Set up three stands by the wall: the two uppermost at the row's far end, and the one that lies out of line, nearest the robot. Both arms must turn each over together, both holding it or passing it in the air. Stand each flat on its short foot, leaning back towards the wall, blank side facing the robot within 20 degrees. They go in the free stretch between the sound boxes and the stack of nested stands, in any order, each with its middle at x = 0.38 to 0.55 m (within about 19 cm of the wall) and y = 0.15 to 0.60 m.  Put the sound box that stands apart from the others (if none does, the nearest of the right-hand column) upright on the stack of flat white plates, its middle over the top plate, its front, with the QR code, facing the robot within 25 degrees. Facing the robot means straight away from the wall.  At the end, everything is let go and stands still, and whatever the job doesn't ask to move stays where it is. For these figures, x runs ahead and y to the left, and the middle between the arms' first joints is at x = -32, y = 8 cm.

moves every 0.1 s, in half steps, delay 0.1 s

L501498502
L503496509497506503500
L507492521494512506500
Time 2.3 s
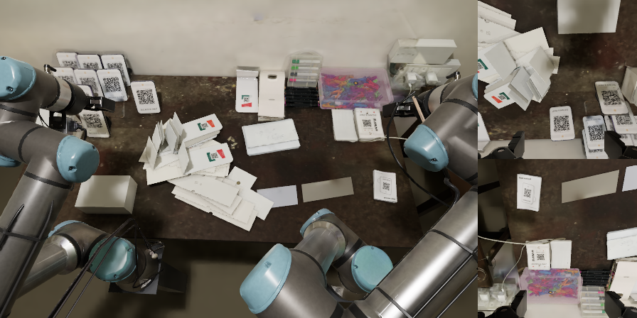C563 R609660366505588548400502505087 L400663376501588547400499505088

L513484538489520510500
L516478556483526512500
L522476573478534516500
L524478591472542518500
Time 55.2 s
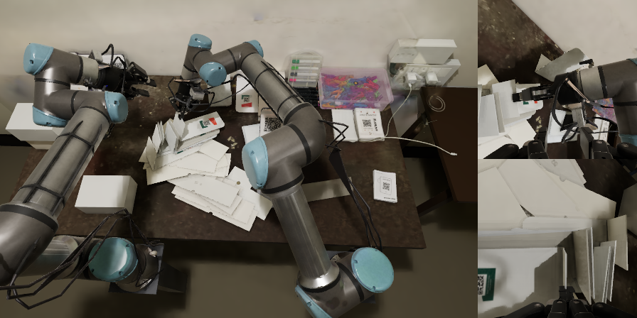C563 R440735418465587466417454468002 L429678407563570532565429527041

R516460524494518500498
R514458525494520500498
R514458525491520499498
R514458525491522499498
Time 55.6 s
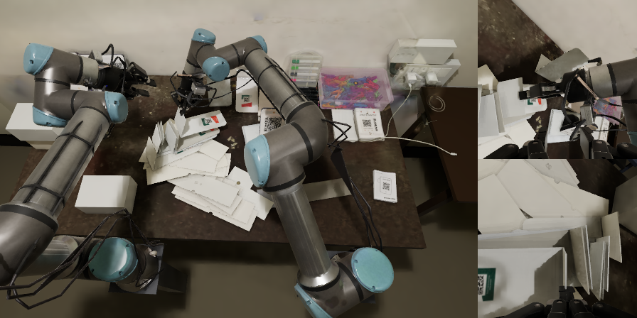C563 R442731421463586466415453476002 L429678407563570532565429527041

R514458525491522499498
R514460525491524499498
R514462525489528497498
R513462525487530498498
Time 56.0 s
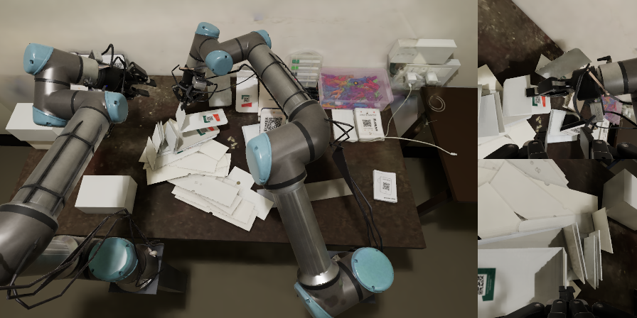C563 R443727423460585466413453485002 L429678407563570532565429527041

R513460525487534498498
R513458525485538499498
R513458525482542497498
R513456525482546497498
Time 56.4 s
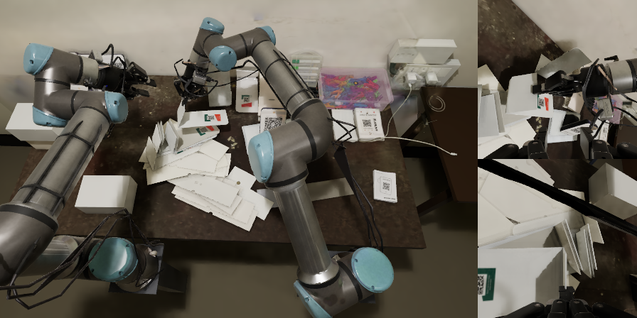C563 R445723426456583467411454502002 L429678407563570532565429527041

R514458525480550496498
R514458525478554497498
R514458525475558496498
R514458525475560496498
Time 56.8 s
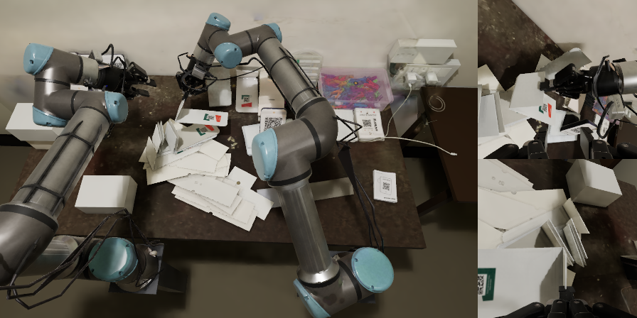C563 R446719429452582469413456521002 L429678407563570532565429527041

R514458525473562496498
R514458525473562496498
R514458525473562496498
R513458525473562496498
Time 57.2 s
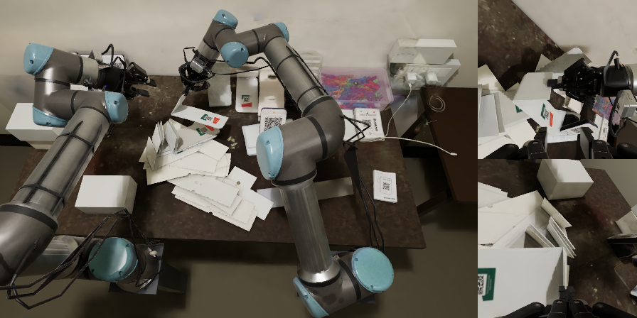C563 R447714432445579473422463550002 L429678407563570532565429527041

R513458525473562496498
R514458525475562496498
R514458525475562496498
R514458525475562496498
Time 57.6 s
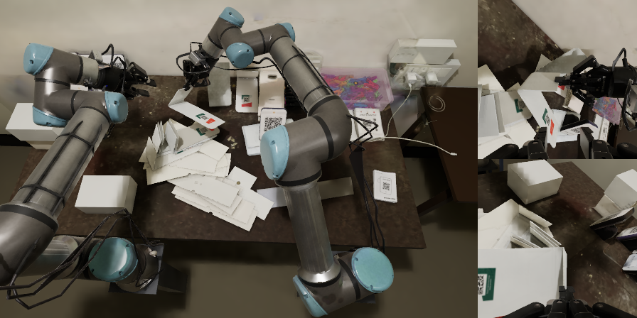C563 R449710435441578479437471572002 L429678407563571532565429527041

R514458525473564496498
R514458525473564496498
R514458525473564496498
R514458525473562496498
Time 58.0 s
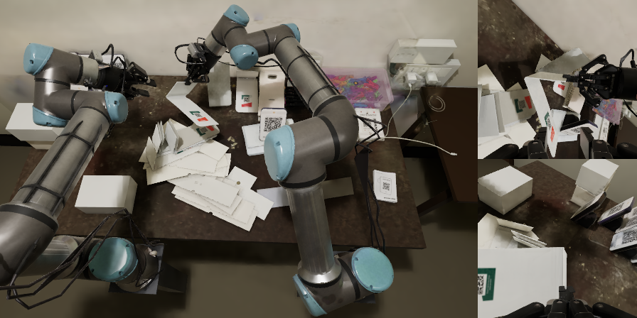C563 R450705437438577487458481589002 L429678407563571532565429527041

R514458525473562496498
R516460524473562496498
R516460524475562496498
R516460524475562496498
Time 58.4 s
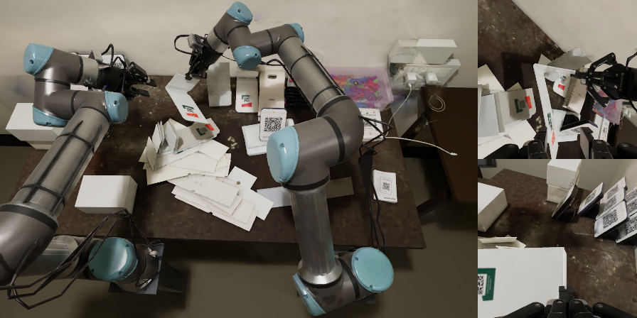C563 R451701440437578494482493598002 L429678407563571532565429527041

R516460524475562496498
R516458524473564496498
R514458525473564496498
R514458525473564496498
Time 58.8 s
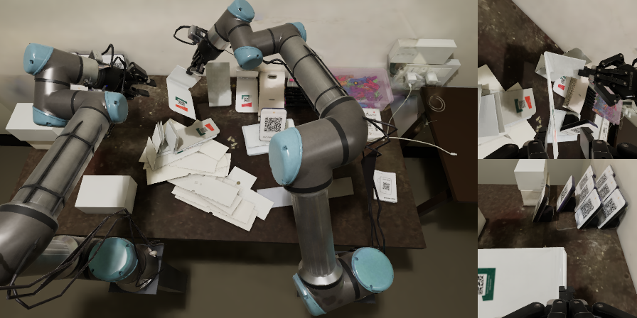C563 R453697443438579502508504600002 L429678407563571532565429527041

R513468519480548496498
R508476512487532498498
R505482509493518498498
R504488505497508499498
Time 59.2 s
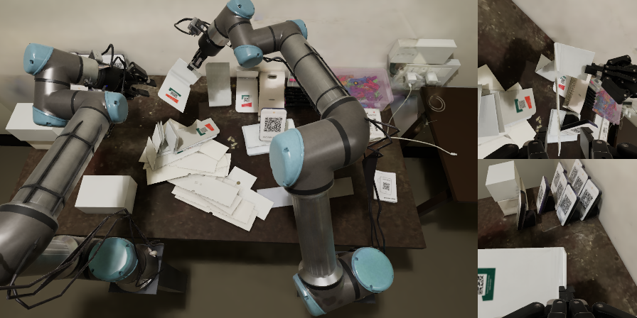C563 R454694445440580506526512596002 L429678407563571532565429527041

R503490503
R503492501
R502494499
R500496500
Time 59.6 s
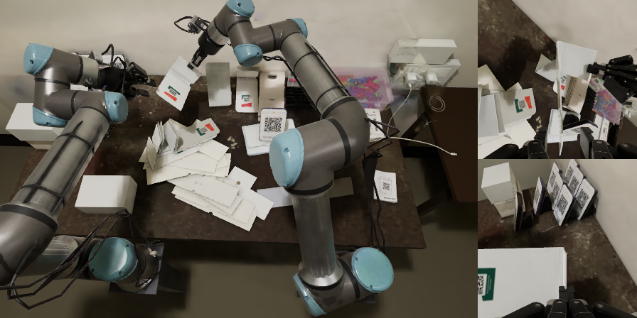C563 R454693445441580507528512595002 L429678407563571532565429527041

R500496500
hold
hold
hold
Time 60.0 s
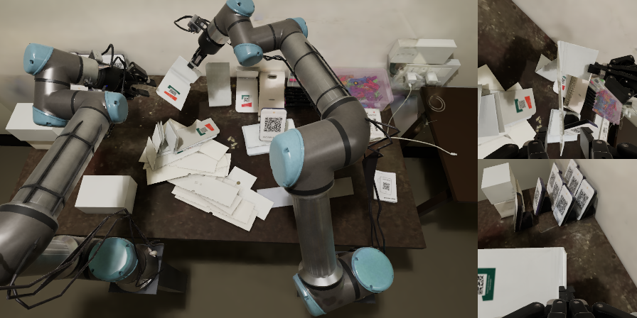C563 R454693445441580507528512595002 L429678407563571532565429527041

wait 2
R492494496
R487488494
R482482489
R477478489
R477476487
R475474487
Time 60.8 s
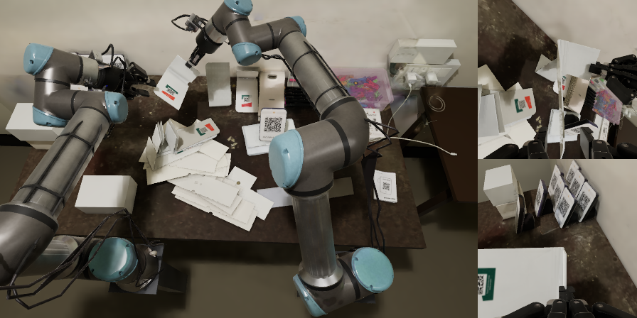C563 R453691444441580507528512595002 L429678407563571532565429527041

R475474487 L500500500500500500485
R475474487 L500500500500500500485
R475474487 L500500500500500500485
R475476487
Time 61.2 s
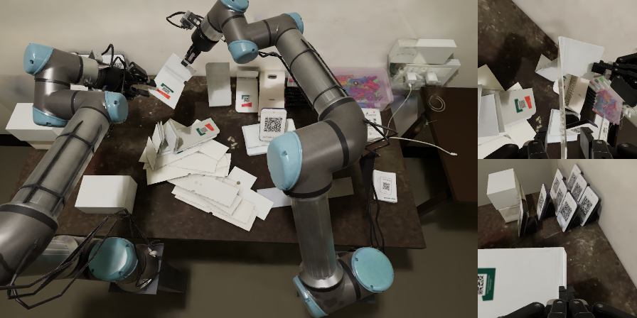C563 R450687443441580508528512595002 L429678407563571532565429527036

R480484492
R485492494 L500500500500500500474
R493498498 L500500500500500500474
R496502499 L500500500500500500474
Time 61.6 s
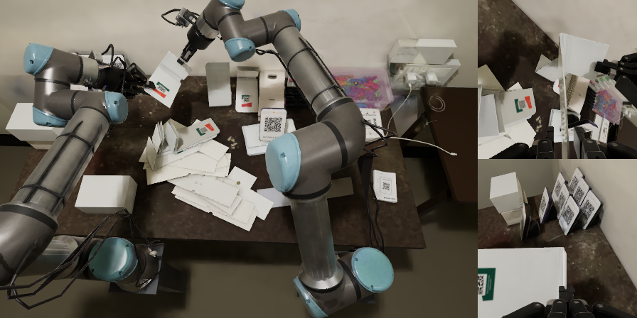C563 R447684441441580508528512595002 L429678407563571532565429527026

R498504501
R498506501 L500500500500500500486
R500506500
R500504500
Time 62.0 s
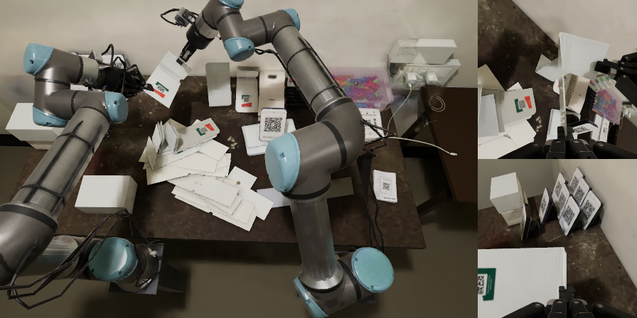C563 R447684441441580507528512595002 L429678407563571532565429527003

hold
R502502499500500500515
R502502499500500500515
R502500499500500500516
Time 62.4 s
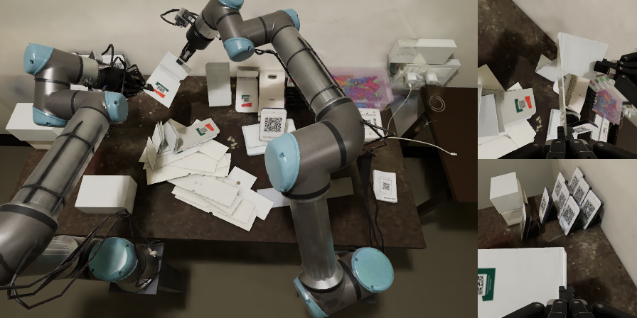C563 R447684441441580507528512595002 L429678407563571532565429527003

R503498501500500500515
R506490500501500502507
R511482501
R513480500
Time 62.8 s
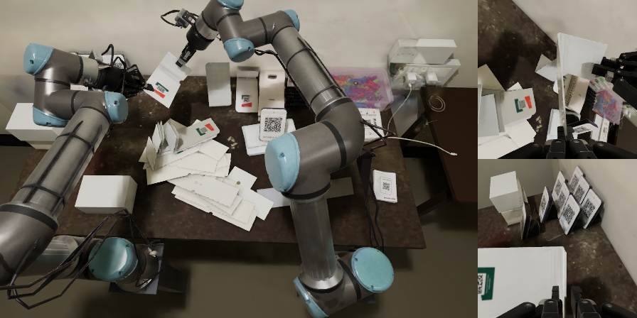C563 R447685441441580507528512595017 L429678407563571532565429527003

R512470498 L500494500
R512464498 L500486500
R512458498 L500480500
R512454498 L500472500
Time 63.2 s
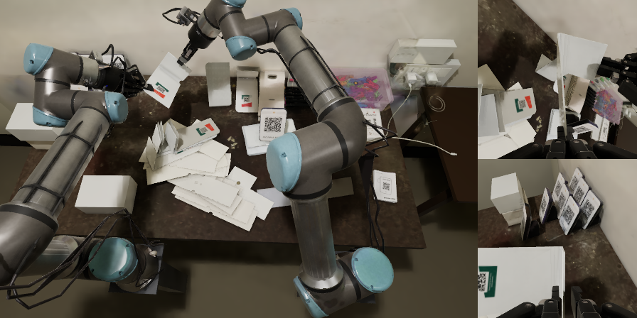C563 R448682441440580507528512595017 L429678406563571531565429528003

R512452498 L501466502
R512450498 L499464503
R508460497 L499470503
R506470498 L499478503
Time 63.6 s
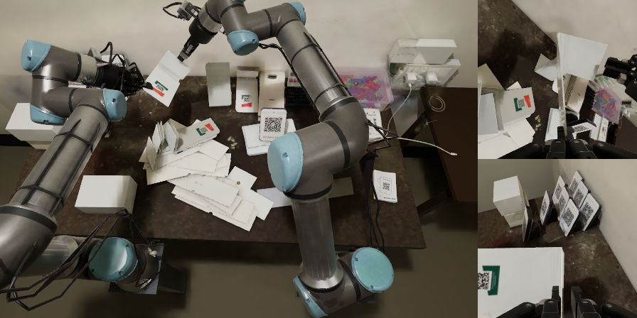C563 R450677441440580507528512595017 L429675406563571531565429528003

R504480499 L500484500
R502486499 L500488500
R500490500 L500490500
R500492500 L501490502
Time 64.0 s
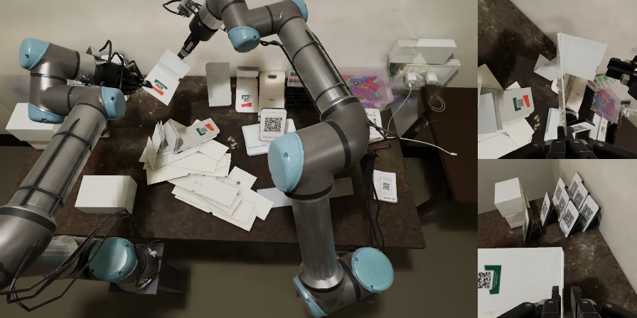C563 R450675441440580507528512595017 L429674406563571531565429528003

R500494500 L499492503
L499494503
hold
hold
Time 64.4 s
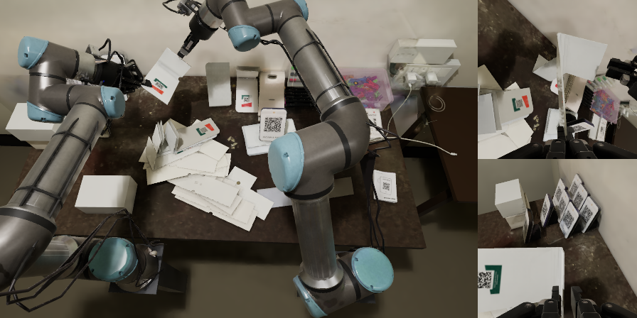C563 R450674441440580507528512595017 L429673407563571532565429527003

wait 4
L502502506496498499497
L507504521488496496498
L511506545474490492498
L518508574460482486498
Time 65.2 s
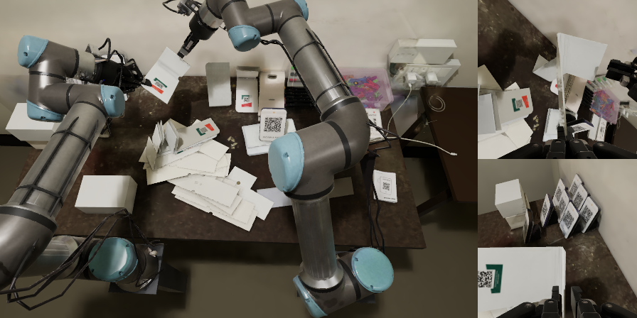C563 R450674441440580507528512595017 L430673408564571530564429530003

L524516604444474483498
L529528632428466480497
L533542656414460476498
L536560671403454475497
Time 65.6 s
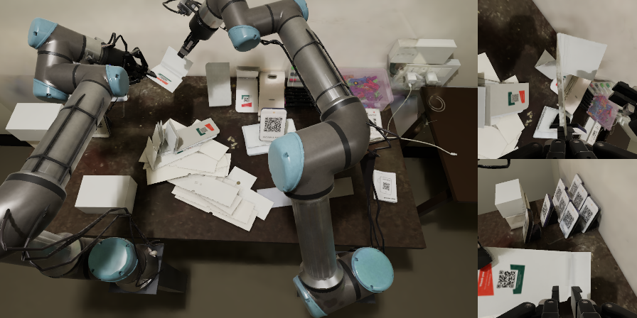C563 R450675441440580507528512595017 L432675419566572522556434549003

L536578684393450474498
L534598687387448476497
L534618685384446480498
L531632675382446482498
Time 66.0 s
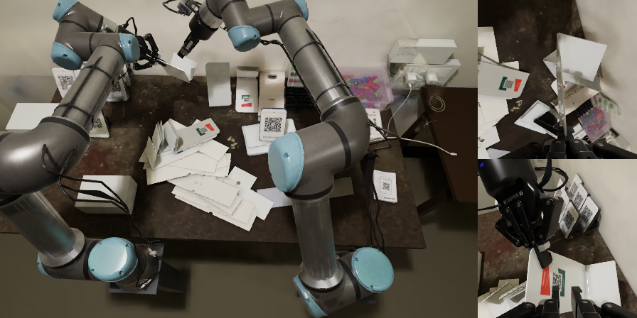C563 R450675441440580507528512595017 L437684443572570502534462586003

L528644659386446487498
L524648642391450490498
L521644620401454493498
L518634597412460495497
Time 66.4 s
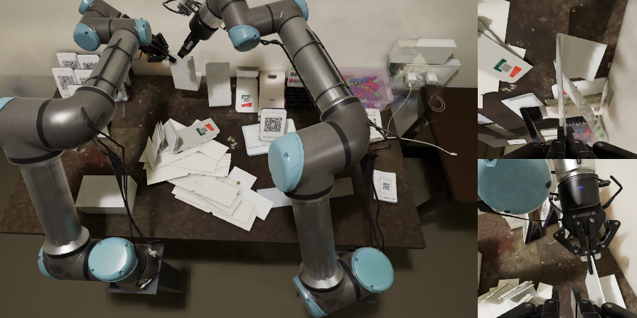C563 R450675441440580507528512595017 L440701462577563487512505599003

L513614576429468496498
L509586554447476499498
L507556534466484499498
L504534518480492498498
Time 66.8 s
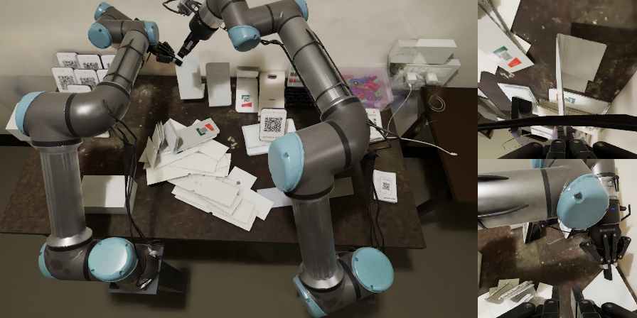C563 R450675441440580507528512595017 L441713470579558481501530595003

L503518509489496499498
L501510504
L501506502
hold
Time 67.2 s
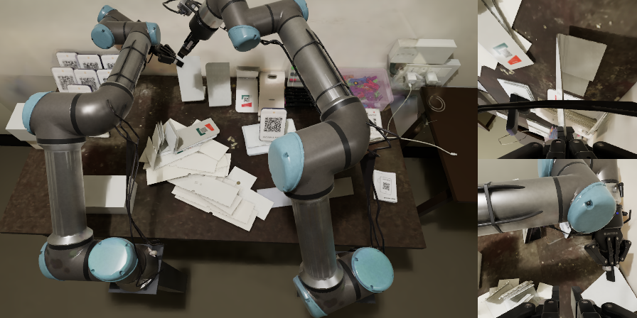C563 R450675441440580507528512595017 L442716472580556479499536593003

hold
hold
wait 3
R500502500510486499500 L500508500
R500502500520474496500 L500516500
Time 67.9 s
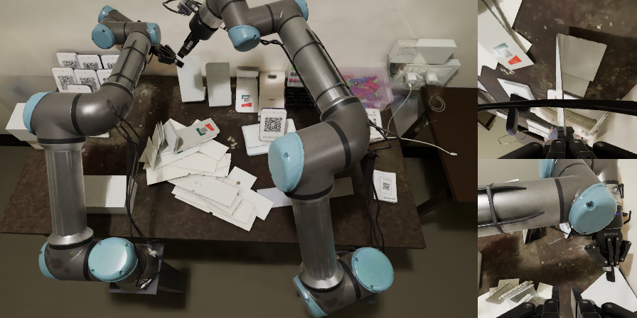C563 R450675441440580507528512595017 L442716472580556479499537593003

R500502500528462495500 L503524501503498501498
R500502500534454495500 L502532499
R499502498536450494500 L501534497
R499500498539448496500 L501530497
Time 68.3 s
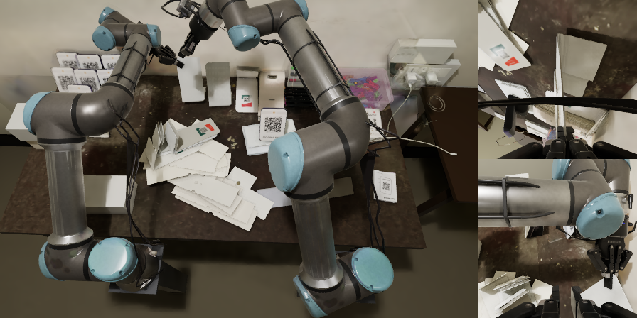C563 R450675441441580507512500599017 L442719472580556480498536593003

R499500498539448496500 L501524497
R497500499540446495500 L501520497
R498500501540446495500 L501516497
R498500501540446495500 L501512497
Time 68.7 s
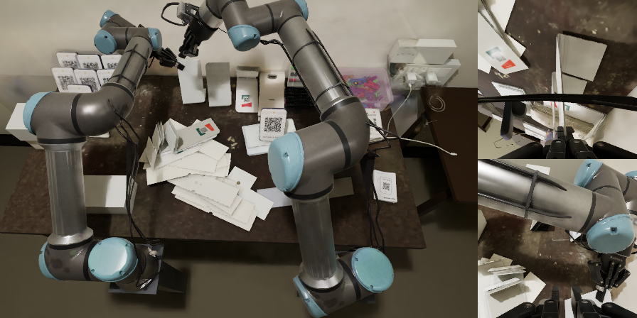C563 R450675441441580507490484598017 L442721472580557481497535594003

R498500501540446495500 L501510497498502501539
R500500500540446495500 L501508496498502501539
R499502498540446495500 L501506496498502501539
R499502498540446495500 L501502497501500502539
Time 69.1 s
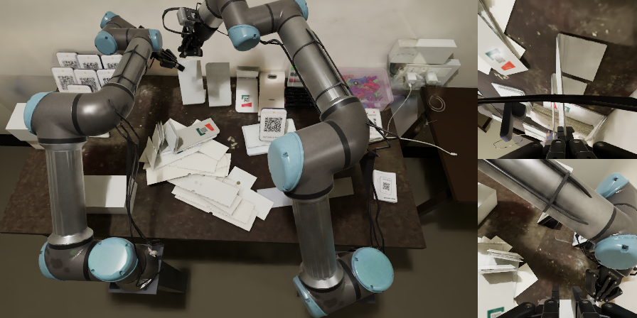C563 R450674441440580508471470591017 L442722472580557480498536593008

R499502498540446495500 L496490501501500502527
R499500498540446495500 L491482503503500501511
R499498498540446495500 L485474505
R499498498539448496500 L479468507
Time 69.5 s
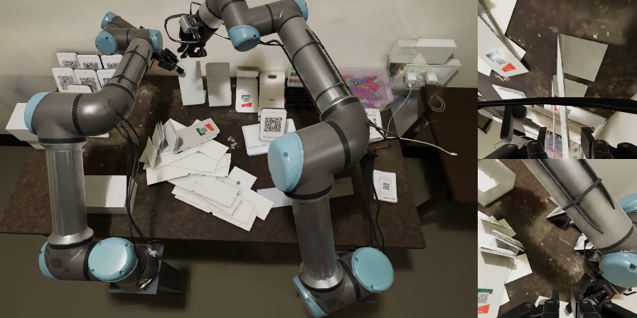C563 R450675441440580507449455574017 L441722472579557479498536593042

R499498498530460496500 L479470507
R499496498528462495500 L479470507
R501494496526464496500 L481472506
R501494496524466496500 L483474506
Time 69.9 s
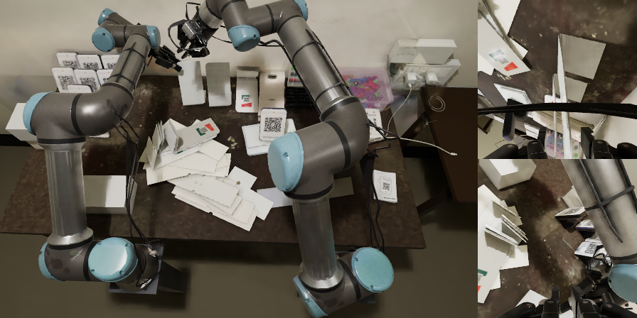C563 R450675441440580507438448559017 L440719472579557480498536593042

R501490491528462497500 L485472505
R503484484532458496500 L485470505
R506478479535454497500 L485466505
R506472475539450496500 L483464506
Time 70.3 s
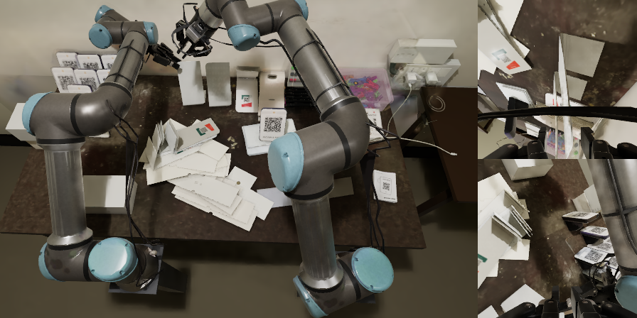C563 R451674440441580507428443540017 L438716473579557480498536593042

R508470472539448496500 L483462506
R508470472540446495500 L483460506
R505476477530458496500 L487468504
R503482484522472497500 L491478503
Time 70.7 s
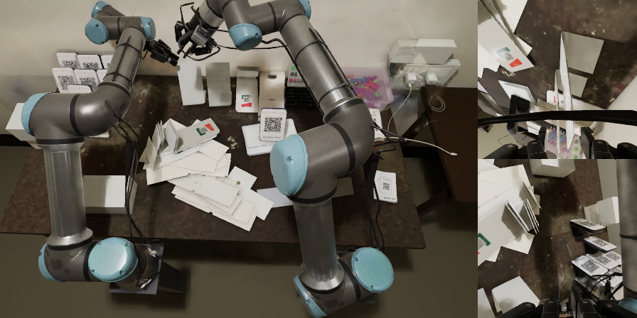C563 R452671437441580507422440517017 L437712473579557480498536593042

R501488489512484498500 L492486503
R500492494506492500500 L494492502
R501494496 L495494504
R501496497 L497496503
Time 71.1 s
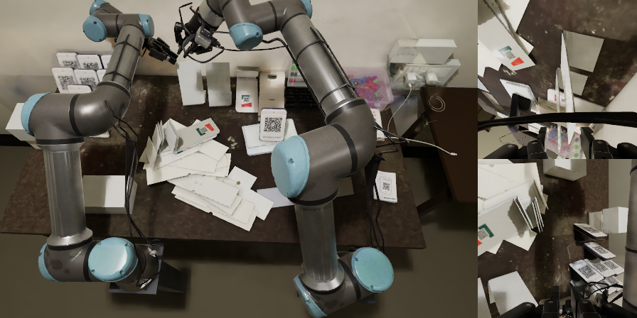C563 R452670436441580507420440506017 L436711473579557480498536593042

R499496498 L497496503
L496498501
L498498501
hold
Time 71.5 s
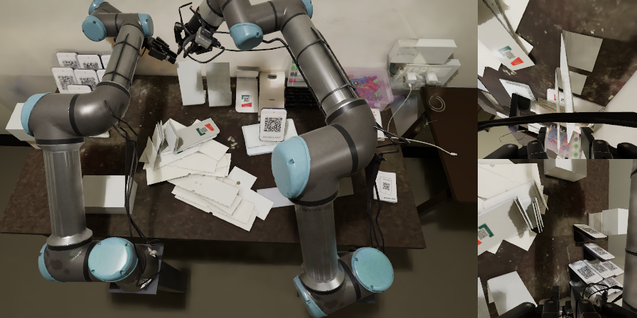C563 R452669436440580507420440505017 L435710473579557480498535594042

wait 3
L499496496
L494484487506504498500
L483468474514508497500
L472446454525514498500
L460428431535520497500
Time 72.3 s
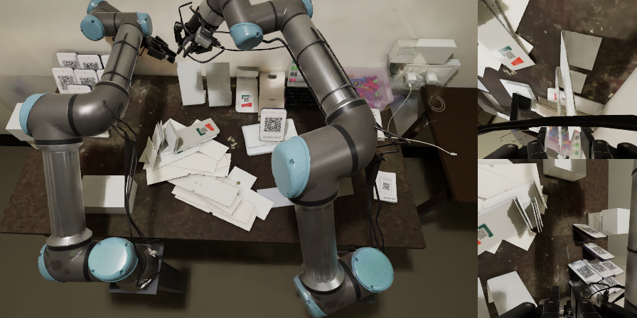C563 R452669436440580507420440505017 L434708472580557481500532595042

L449412409546526498500
L441400385556532498500
L433394362563536498500
L430392340570540500500
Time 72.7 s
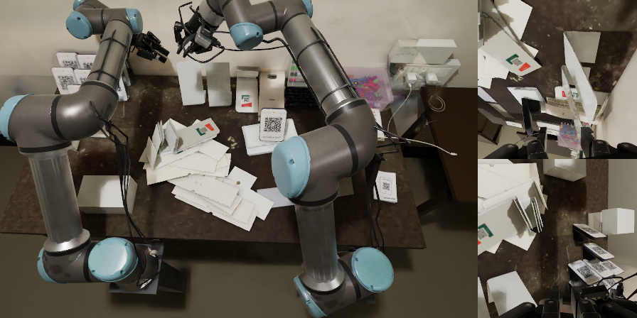C563 R452669436440580507420440505017 L429698463579560483509516598042

L430396321574544501500
L431404304577546502500
L433418291577550502500
L438432282577550504500
